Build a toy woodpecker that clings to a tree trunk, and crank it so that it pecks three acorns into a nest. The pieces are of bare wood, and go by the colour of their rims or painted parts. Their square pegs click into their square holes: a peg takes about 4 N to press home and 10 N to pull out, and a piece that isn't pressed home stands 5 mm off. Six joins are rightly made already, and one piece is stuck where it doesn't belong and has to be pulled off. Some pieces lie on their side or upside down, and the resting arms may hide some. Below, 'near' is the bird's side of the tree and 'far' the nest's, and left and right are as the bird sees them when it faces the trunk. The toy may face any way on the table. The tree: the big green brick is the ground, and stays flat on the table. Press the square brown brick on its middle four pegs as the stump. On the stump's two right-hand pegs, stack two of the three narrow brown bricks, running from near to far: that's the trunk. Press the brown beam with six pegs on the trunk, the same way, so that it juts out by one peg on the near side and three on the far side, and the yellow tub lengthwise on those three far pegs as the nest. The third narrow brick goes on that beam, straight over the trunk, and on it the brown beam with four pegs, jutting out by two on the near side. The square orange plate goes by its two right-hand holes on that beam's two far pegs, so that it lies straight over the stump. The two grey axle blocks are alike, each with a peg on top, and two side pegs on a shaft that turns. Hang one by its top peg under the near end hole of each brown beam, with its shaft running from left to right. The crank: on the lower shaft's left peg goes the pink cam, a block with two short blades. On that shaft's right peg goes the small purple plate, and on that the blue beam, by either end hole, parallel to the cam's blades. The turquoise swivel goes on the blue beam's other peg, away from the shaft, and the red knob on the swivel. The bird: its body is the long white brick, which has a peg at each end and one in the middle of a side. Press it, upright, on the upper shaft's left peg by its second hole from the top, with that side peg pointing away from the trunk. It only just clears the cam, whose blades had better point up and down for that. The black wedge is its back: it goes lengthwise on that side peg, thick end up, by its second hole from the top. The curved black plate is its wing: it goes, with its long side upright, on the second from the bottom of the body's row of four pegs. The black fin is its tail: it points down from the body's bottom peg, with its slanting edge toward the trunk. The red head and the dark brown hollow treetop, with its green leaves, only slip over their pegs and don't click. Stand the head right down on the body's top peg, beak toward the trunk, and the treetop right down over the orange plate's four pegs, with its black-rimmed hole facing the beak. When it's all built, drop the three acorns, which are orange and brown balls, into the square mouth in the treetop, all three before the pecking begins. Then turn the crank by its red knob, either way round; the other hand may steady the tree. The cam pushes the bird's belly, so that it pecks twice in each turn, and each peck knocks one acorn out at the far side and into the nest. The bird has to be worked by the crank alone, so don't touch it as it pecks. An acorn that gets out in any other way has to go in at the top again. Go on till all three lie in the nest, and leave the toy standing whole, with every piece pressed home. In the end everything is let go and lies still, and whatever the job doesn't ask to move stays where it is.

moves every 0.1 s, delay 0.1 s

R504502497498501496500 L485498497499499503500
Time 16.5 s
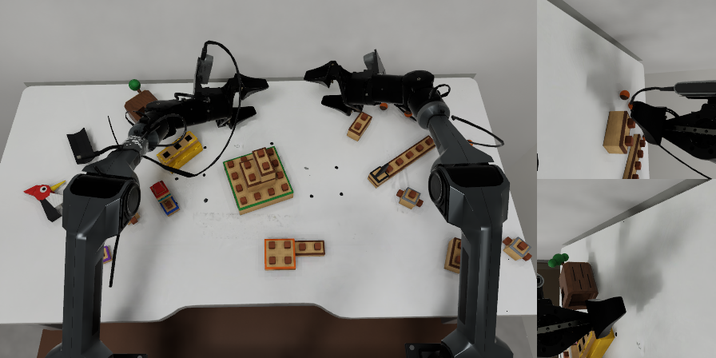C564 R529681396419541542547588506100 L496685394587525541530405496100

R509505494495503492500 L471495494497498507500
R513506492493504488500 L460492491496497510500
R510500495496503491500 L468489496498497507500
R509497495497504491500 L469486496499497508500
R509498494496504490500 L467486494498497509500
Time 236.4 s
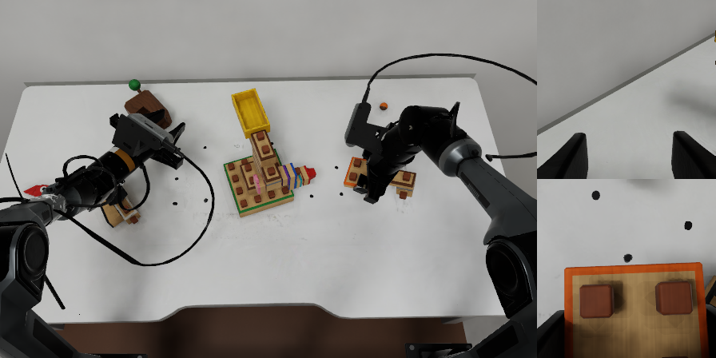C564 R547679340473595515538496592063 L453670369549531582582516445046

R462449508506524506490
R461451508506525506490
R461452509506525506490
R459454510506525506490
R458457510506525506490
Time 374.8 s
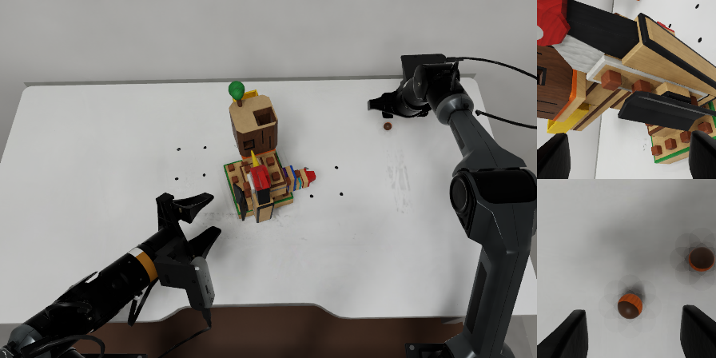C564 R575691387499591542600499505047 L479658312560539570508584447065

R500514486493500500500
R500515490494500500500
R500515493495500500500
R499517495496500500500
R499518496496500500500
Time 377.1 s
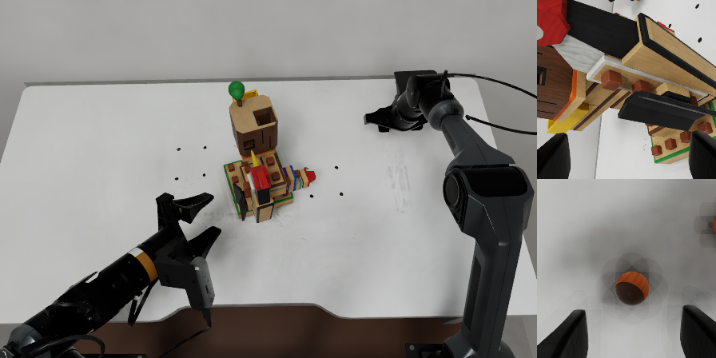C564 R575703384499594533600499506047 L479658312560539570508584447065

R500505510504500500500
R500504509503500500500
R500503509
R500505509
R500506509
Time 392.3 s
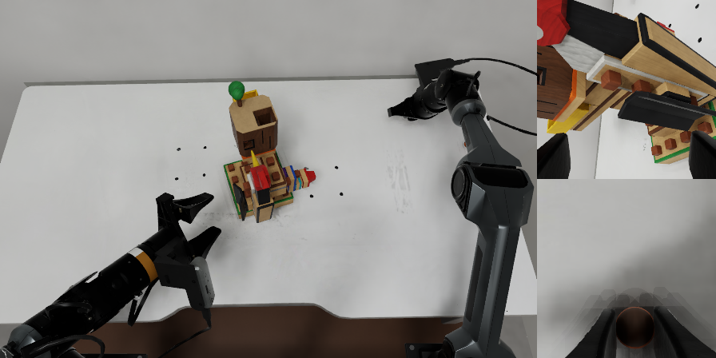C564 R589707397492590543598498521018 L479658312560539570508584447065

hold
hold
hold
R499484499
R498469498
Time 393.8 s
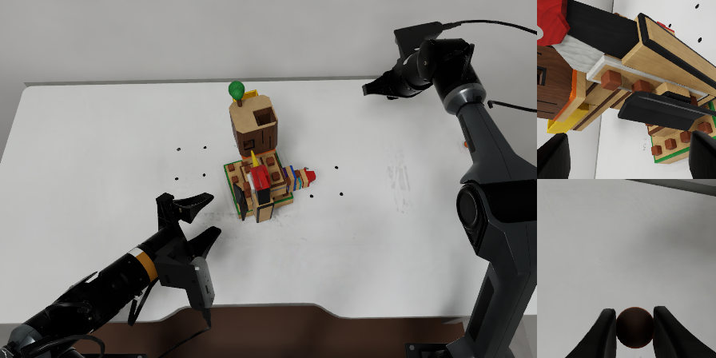C564 R564667384491586550597496524018 L479658312560539570508584447065

R456460470503498499500
R456461469503498500500
R456463469503497500500
R455464469503497501500
R455465469504497501500
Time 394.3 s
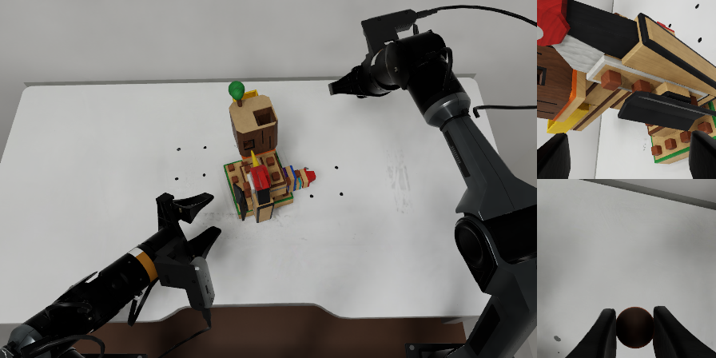C564 R544649373488582555596495528018 L479658312560539570508584447065

R454464470505497502500
R458467474505497502500
R464471478504497503500
R468475480504497502500
R481483487503498501500
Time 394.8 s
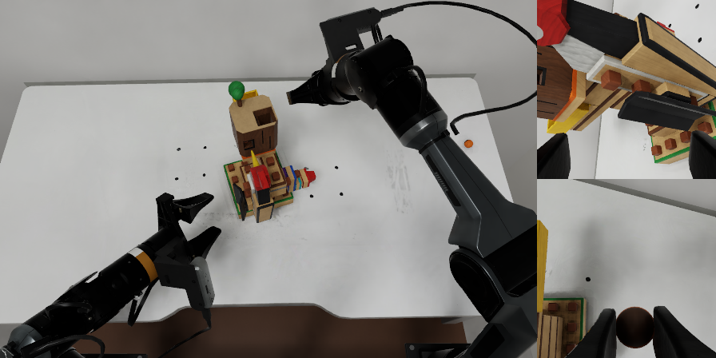C564 R525637361482578560594497533018 L479658312560539570508584447065

R481484487503498501500
R476483485503498502500
R477483486502498502500
R473483484502497502500
R473485483502497502500
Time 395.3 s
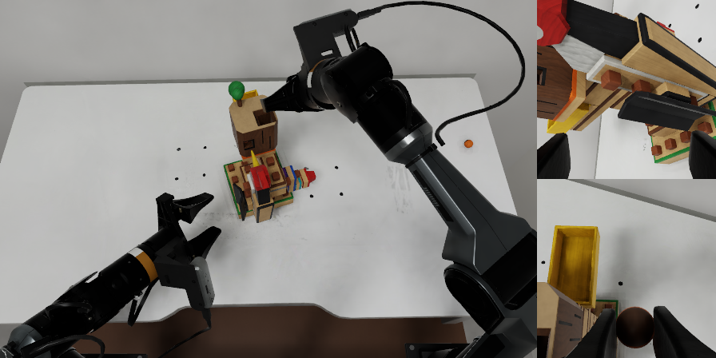C564 R514631355476575562593499537018 L479658312560539570508584447065

R482491489
R482496490501498500500
R482499490
R485500493500499499500
R486505494499499498500
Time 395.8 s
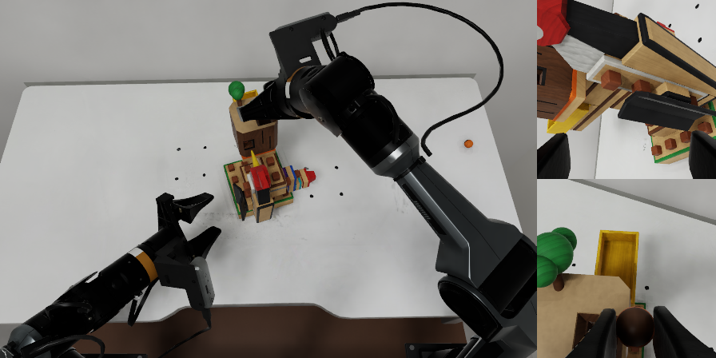C564 R505627349472573563591500541018 L479658312560539570508584447065

R490510496498499497500
R492512497497499497500
R494511498498500497500
R497511500498500497500
R499512501
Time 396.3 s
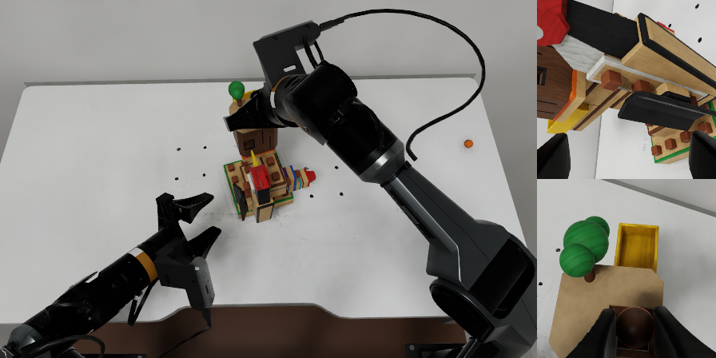C564 R501629347471574561590500543018 L479658312560539570508584447065

R500514502
R500516503
R500513503
R499508503
R500504503
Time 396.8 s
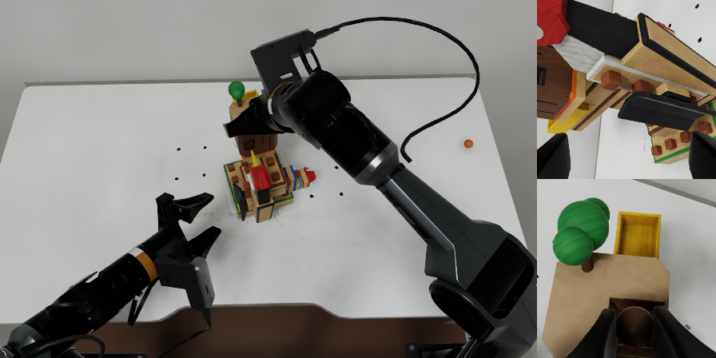C564 R501633346473576559590499543018 L479658312560539570508584447065

R500501503
R500501503
R500501503
R501501503
R500501502
R500501502
hold
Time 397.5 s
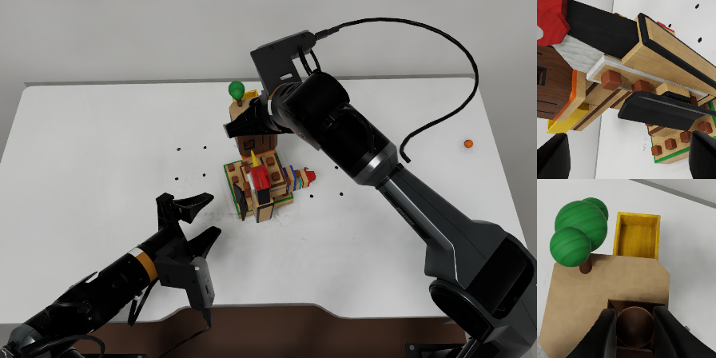C564 R501633347473575560590499543018 L479658312560539570508584447065

hold
hold
R499501501500500500515
R500501500500500500515
R500500500500500500509
hold
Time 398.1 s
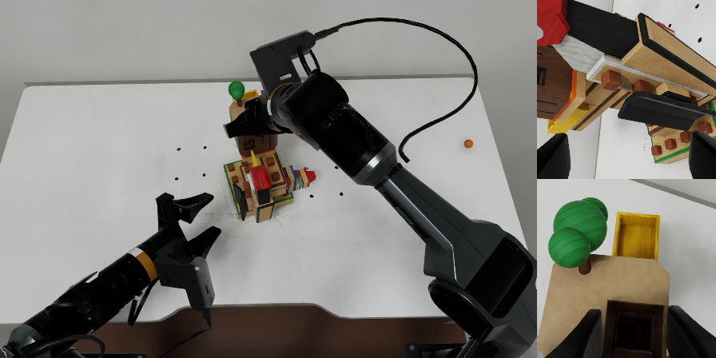C564 R501633347473575560590498543032 L479658312560539570508584447065

hold
hold
R514491497
R527481494499501498500
R539487495498502497500
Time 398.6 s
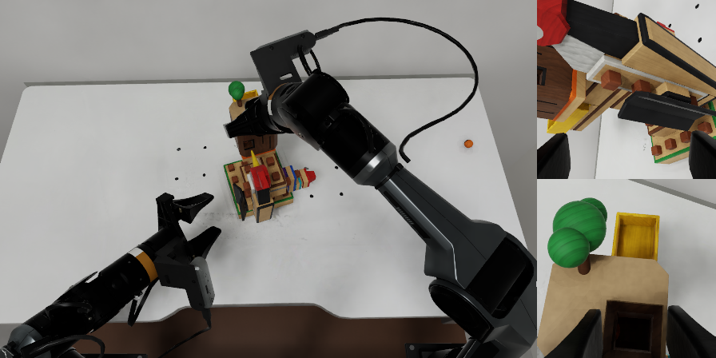C564 R502633347473575560591498542032 L479658312560539570508584447065

R546496497497503495500
R547506500496503495500
R533509499496502496500
R531511499495501496500
R534511500495501496500
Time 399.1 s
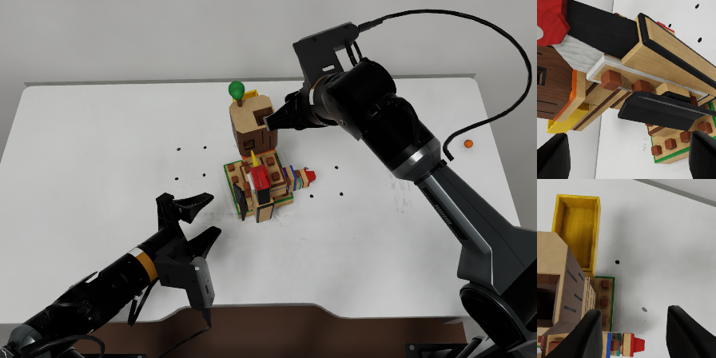C564 R517632348480578559592494538032 L479658312560539570508584447065

R540514502494502495500
R531510501496501496500
R531511500496501497506
R533513500495501497506
R539515502494502497500
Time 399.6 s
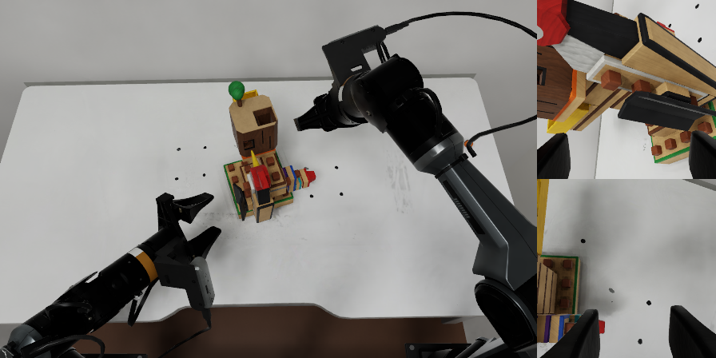C564 R531638350487583555593491536036 L479658312560539570508584447065

R529510502496501498500
R529510502496501498500
R531512502496501498500
R537515503495502498500
R528511502497502499500
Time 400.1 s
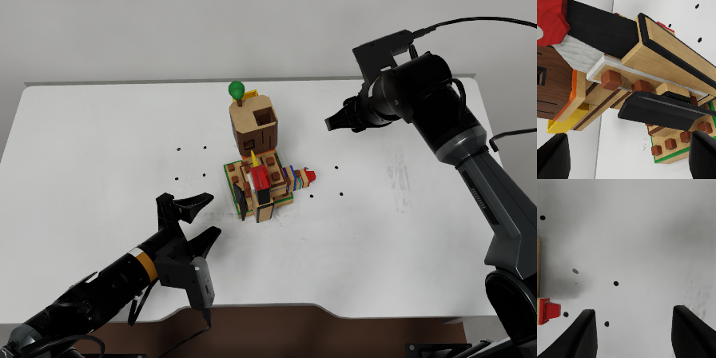C564 R544644352493587549594489534038 L479658312560539570508584447065

R527511503497501499505
R530513504496501500505
R535517505495501499500
R527514503496501500500
R526517504495501500500
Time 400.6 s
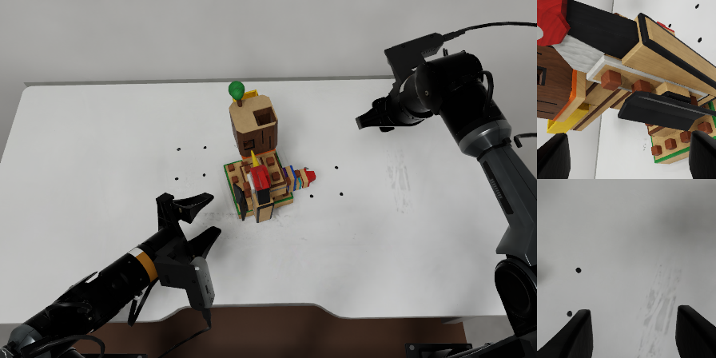C564 R558649355497589545594488531042 L479658312560539570508584447065

R529520505495502500500
R534523506494502500500
R525519504495501500500
R525519504495501501505
R528520505495501501505
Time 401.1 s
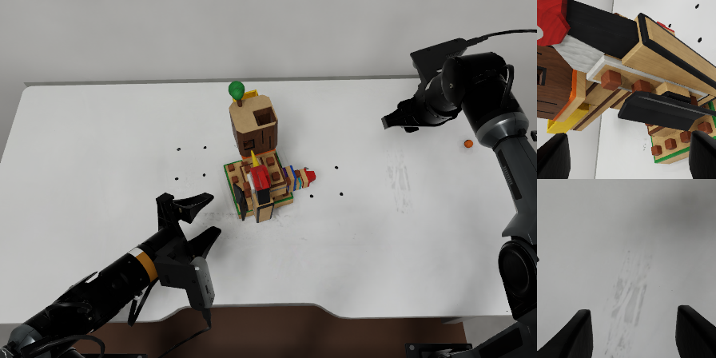C564 R570655357500592540595488528042 L479658312560539570508584447065

R534523506495501501500
R526518505496501501500
R526517505497501502500
R528518506497501502500
R532521508497501502500
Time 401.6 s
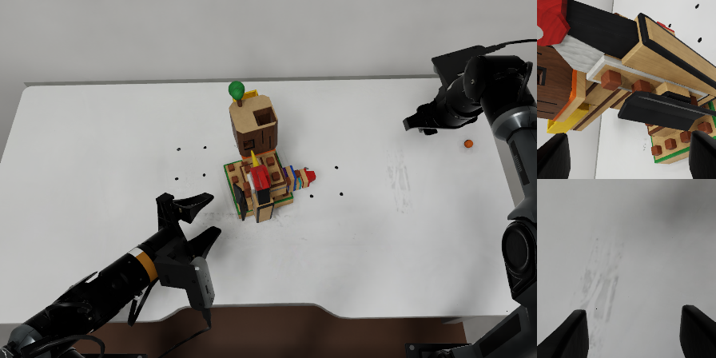C564 R583663359500594534596490526047 L479658312560539570508584447065

R525516507498501502500
R525514508498501502500
R527515510499501502500
R533518511499501503500
R525514507
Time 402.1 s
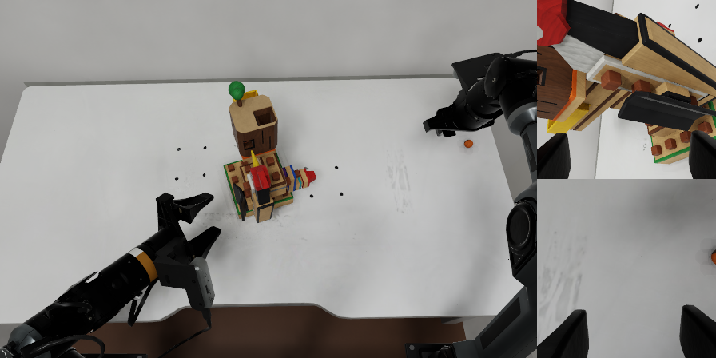C564 R595672362500595530597492524047 L479658312560539570508584447065

R525515508499501502500
R527516510500501502500
R532520512500501503500
R524514508
R523515508
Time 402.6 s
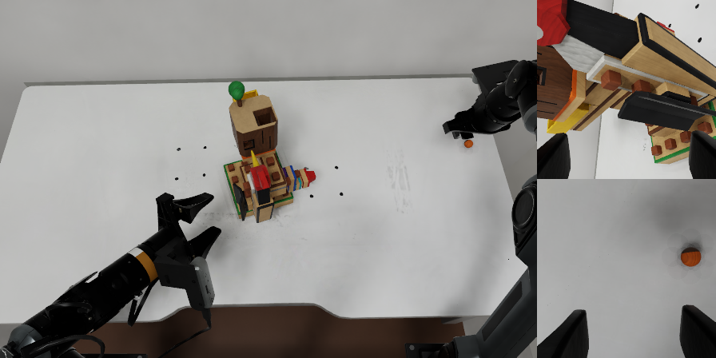C564 R608680365499596528597495522047 L479658312560539570508584447065

R525516509501501502500
R521514509
R522516508
R519514508
R515512509501500502500
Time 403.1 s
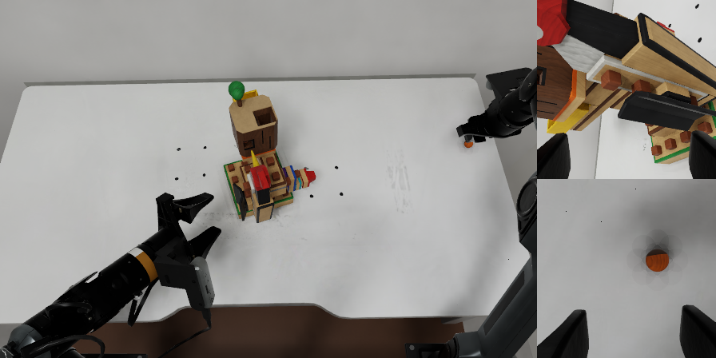C564 R617687367498596527598496521047 L479658312560539570508584447065

R512511508
R509510507
R507509505
R505507504
R503506505
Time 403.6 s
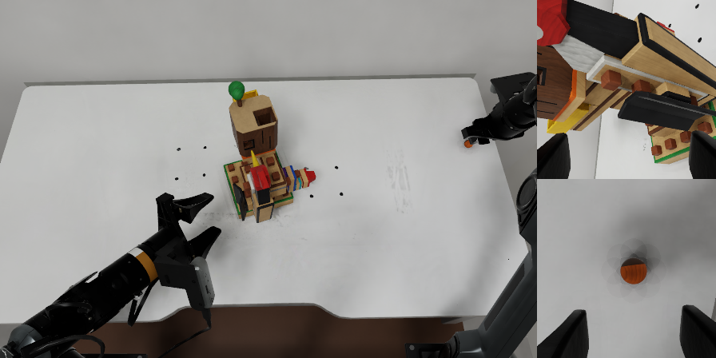C564 R622693370497596527598497521047 L479658312560539570508584447065

R501505505
R500505505501499502500
R499506505
R500505504
R500502503
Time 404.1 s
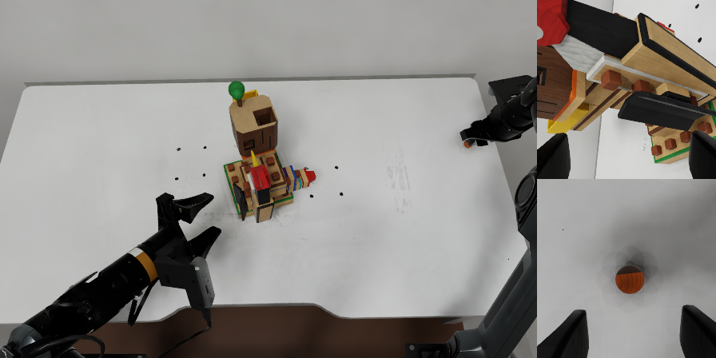C564 R622697371496596526598498521047 L479658312560539570508584447065

R500499503
R500497503
R500497503
R500497502
R500498501
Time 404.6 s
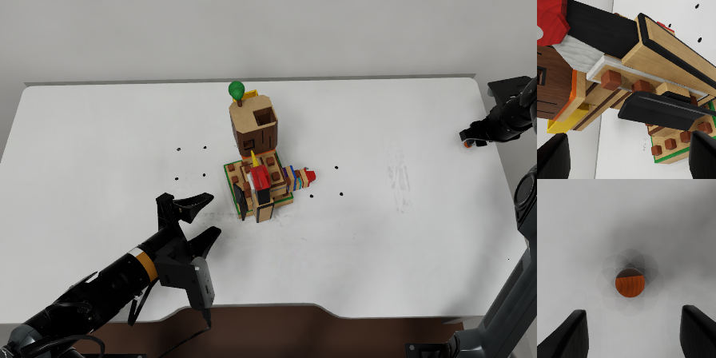C564 R622697371496596527598498522047 L479658312560539570508584447065

hold
hold
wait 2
R498507504
R498514506
R498514506
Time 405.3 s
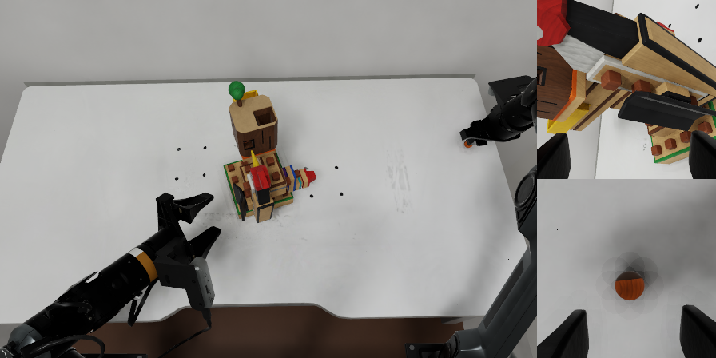C564 R622698372495596527598499521047 L479658312560539570508584447065

R497516505
R497514505
R497513505
R497509504
R496508503
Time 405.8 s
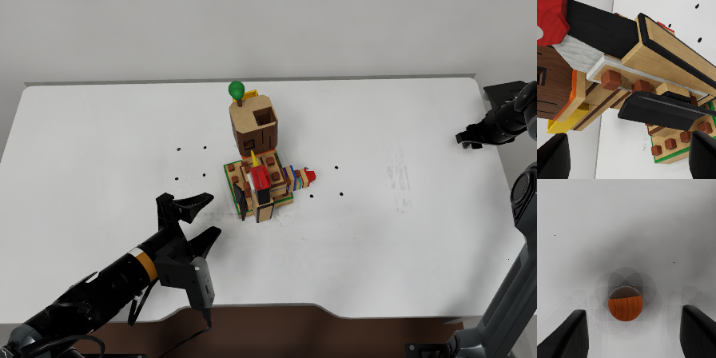C564 R623703373495596527598499521047 L479658312560539570508584447065

R496507504
R496509504
R496510504
R496510503
R497506503500500500467
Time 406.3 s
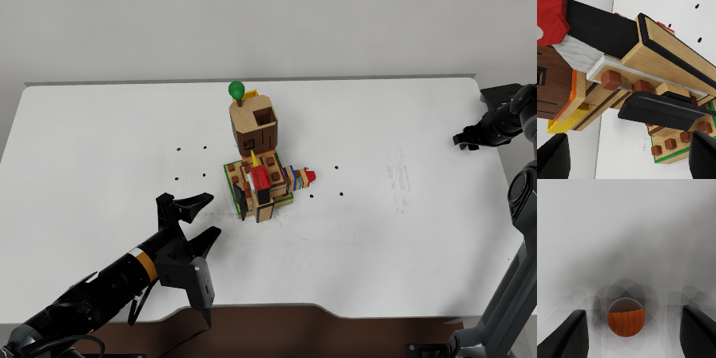C564 R623706374495596527598499521047 L479658312560539570508584447065

R497503502500500500467
R496502502500499500480
R496501501
R496501501
R497501501
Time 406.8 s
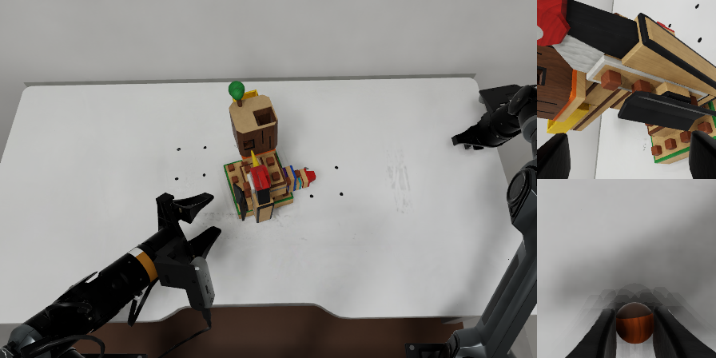C564 R622707374495596527598499521018 L479658312560539570508584447065

R497501501500500500506
R498501500
hold
hold
hold
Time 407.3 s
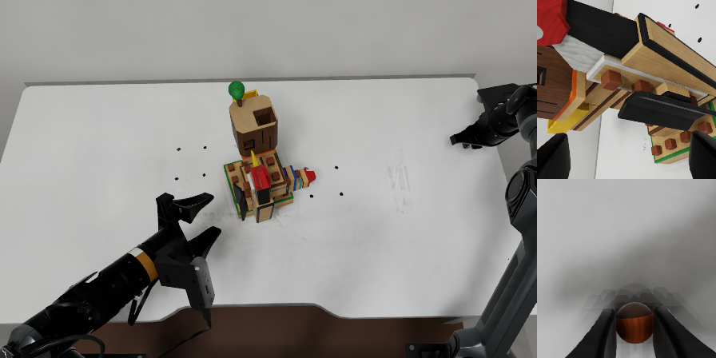C564 R622707375495596528598499521018 L479658312560539570508584447065

R500501499
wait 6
R499484499
R497467498501501499500
R483450495502500498500
R470436493504499497500
R458437490504498497500
R451443487503498497500
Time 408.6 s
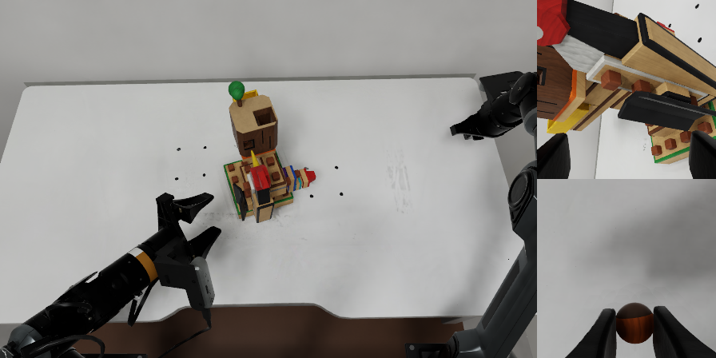C564 R616693374497595531598497520018 L479658312560539570508584447065

R449448485502498498500
R448451483502498498500
R448452483503498498500
R447453482504498497500
R447454482505498498500
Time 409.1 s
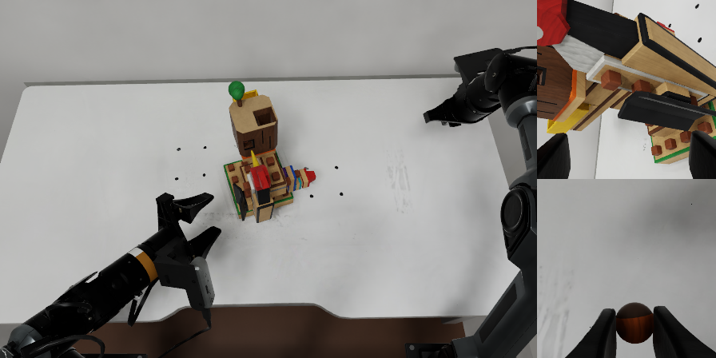C564 R594673369498594535597493523018 L479658312560539570508584447065

R446455482506497498500
R446457483507497499500
R445458483507497499500
R445459482507497500500
R445460482508497501500
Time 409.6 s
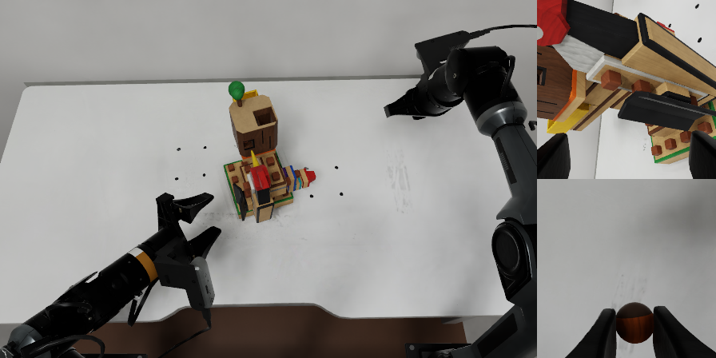C564 R572657365497590543596490527018 L479658312560539570508584447065

R452464485507497502500
R458467488507498502500
R463470489507498502500
R477476492506499501500
R476476493506499501500
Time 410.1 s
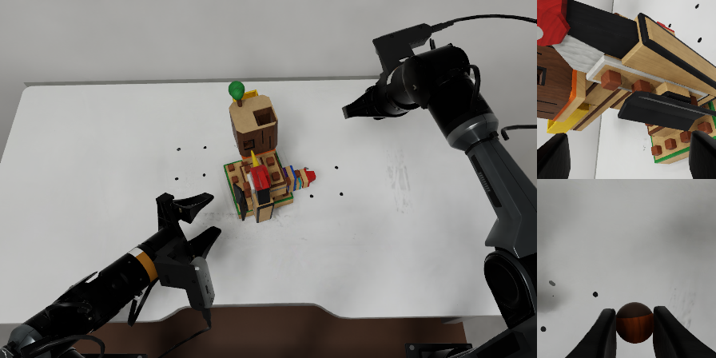C564 R549646358492586550595491531018 L479658312560539570508584447065

R472474493506498502500
R467472491506498503500
R475477492505498502500
R475478492505498502500
R471477492506498503500
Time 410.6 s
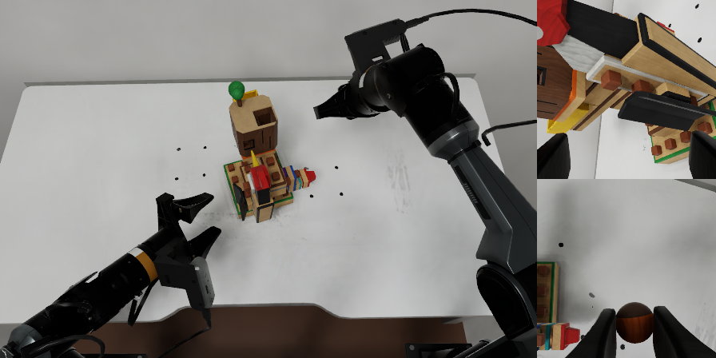C564 R536639355487583555594493533018 L479658312560539570508584447065

R467475491506498503500
R474480493505498503500
R474482493504498503500
R470485494504498503500
R469485494504498503500
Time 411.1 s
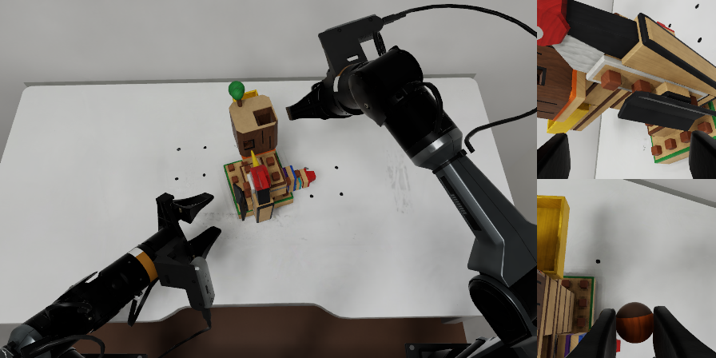C564 R524632352481578559593496537018 L479658312560539570508584447065

R464486492504497503500
R464488492503497503500
R475491495502499502500
R478494496502499501500
R480496496502499501500
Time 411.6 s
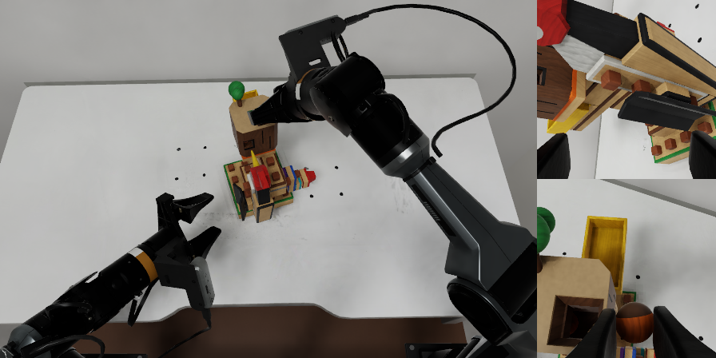C564 R509629349474575561591499541018 L479658312560539570508584447065

R483496498
R485500498
R488502498500499499500
R491504499
R493502500
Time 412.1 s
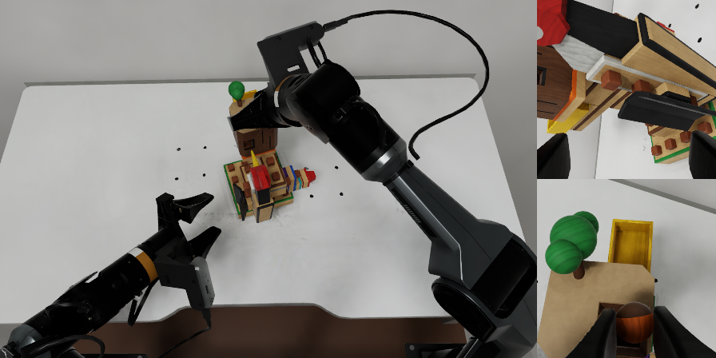C564 R503629347472575560591500542018 L479658312560539570508584447065

R497503500
R499503501
R501505502
R501506502
R500504502
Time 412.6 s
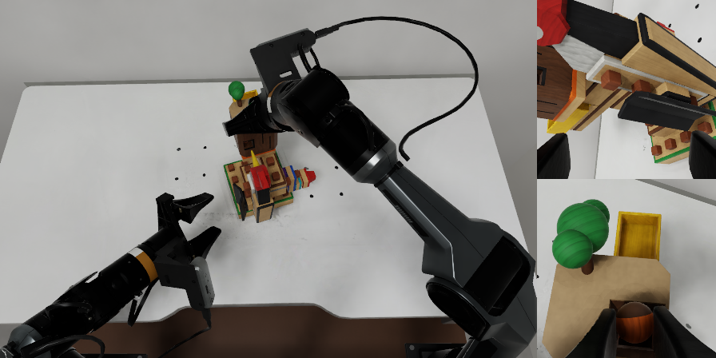C564 R500633347473576559591500542018 L479658312560539570508584447065

R501499502
R501494501
R502493501
R502492501
R502492501
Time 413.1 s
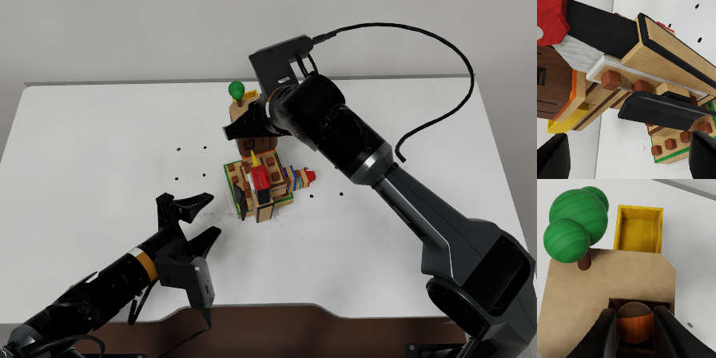C564 R500636347473577559591499542018 L479658312560539570508584447065

R501493501
R501495501
R500498500
hold
hold
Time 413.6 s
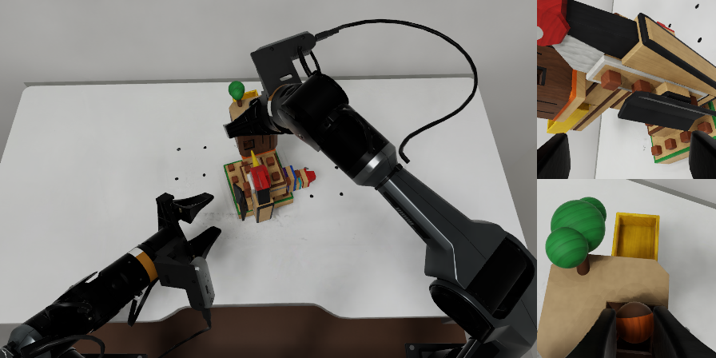C564 R501634347473575560591499542018 L479658312560539570508584447065

hold
hold
R500500500499500499515
R500500500499500499515
R500500500499500500509
R500502500
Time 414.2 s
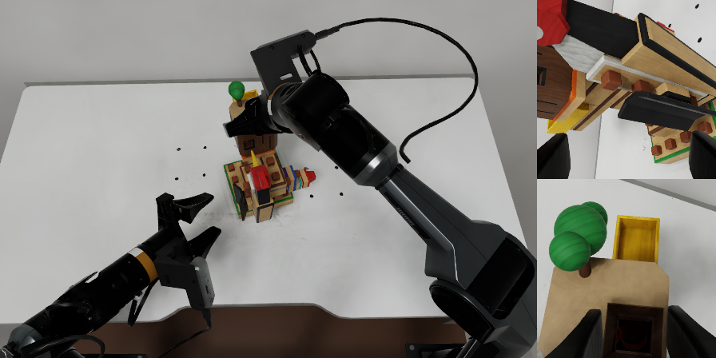C564 R501633347473575561591499542032 L479658312560539570508584447065

R501503500
R501503500
R504496494498502501500 L497498515497496503500
R507488489496503502500 L494496529495491505500
R509483486496504504500 L492495537494488507500
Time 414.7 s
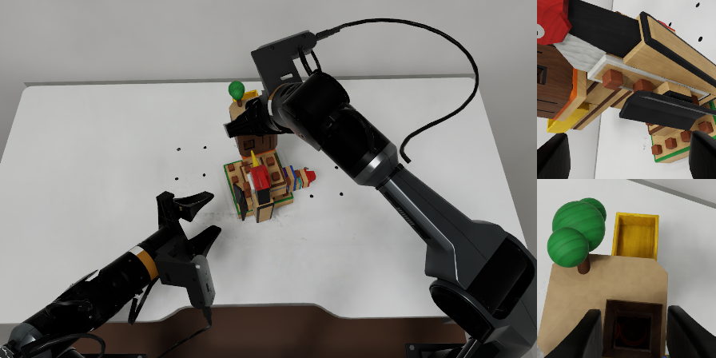C564 R501633347474576560591499542032 L479658314558540571508584446065

R516485482493508506500 L490496541491486507500
R522491479491511508500 L489497543487486507500
R520497481491510508500 L490499536488488506500
R522506483490511508500 L490500533487489505500
R515506489493508505500 L493501523489494502500
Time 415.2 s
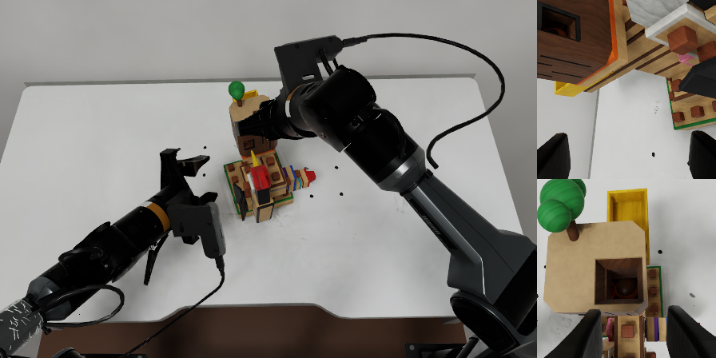C564 R507629340474579555594510531032 L476656330541553574511578438065

R517509489491509505500 L493499528487494501500
R514507491493508505500 L495499524488496500500
R518510489490510506509 L494498531486496497500
R519512488489512507509 L493498535484497496500
R517511490490511507500 L494498531485498495500
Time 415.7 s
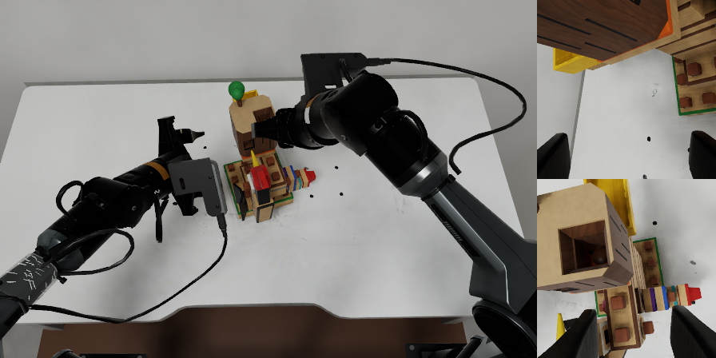C564 R513633336474583549596519518039 L474655342535565567516566427065

R518514489489513507505 L495497531486500493500
R520517489487514508500 L494497532487501491500
R521520490486516509506 L496497532489503490500
R520521492485517510500 L496496529491503490500
R518522494485517510506 L497496524494504492500
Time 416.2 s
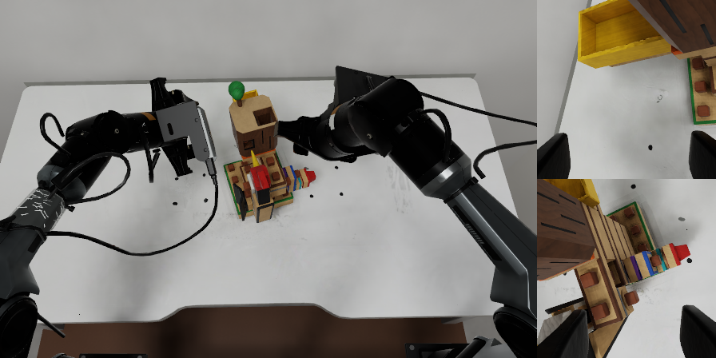C564 R521639332475589539596529495047 L471654356542572555524550417065

R516522495486517510505 L498496520496504493500
R515522497486517510506 L499498512498503495500
R513522499487518511500 L500499505499502497500
R512522502487518511506
R511523503487518510505
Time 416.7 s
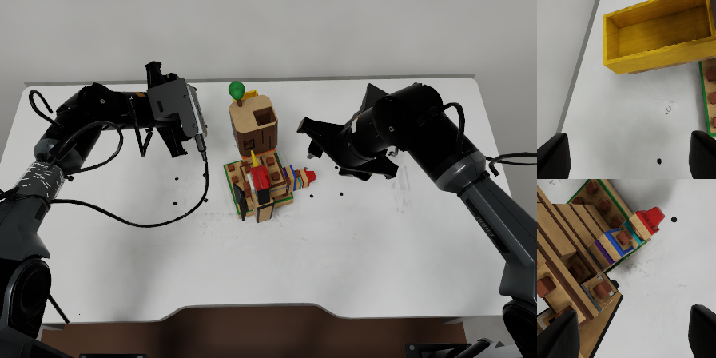C564 R527649330472593526587536466057 L470653362548571551525545414065

R509524505487518510500
R508527506486518510500
R506530508485518509500
R506531509484518509500
R504531511484518509500
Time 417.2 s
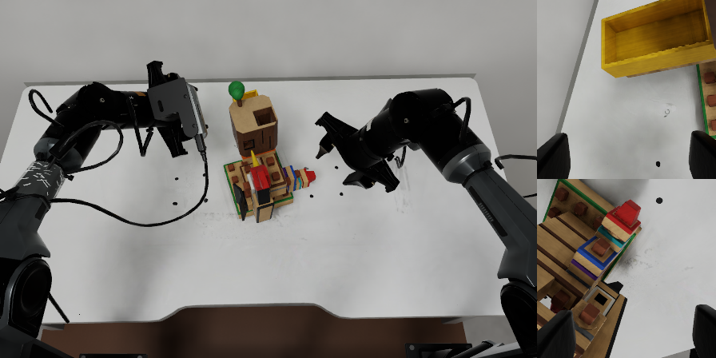C564 R531656332466593517573537443060 L470653362549571551524545414065

R503532512484519510500
R500532514485519510500
R498532515485519509500
R496532516485518509500
R494529515486516508500
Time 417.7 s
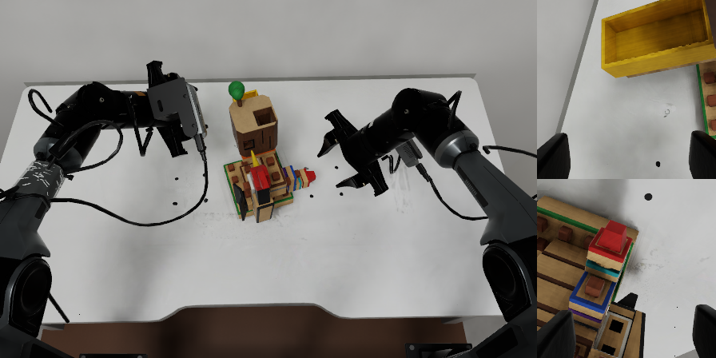C564 R532669337458590505551529419060 L470653362550571551524544414065

R495522513490512506500
R494516512493510505500
R493512512495509505500
R493510511496508504500
R495509509496507503500
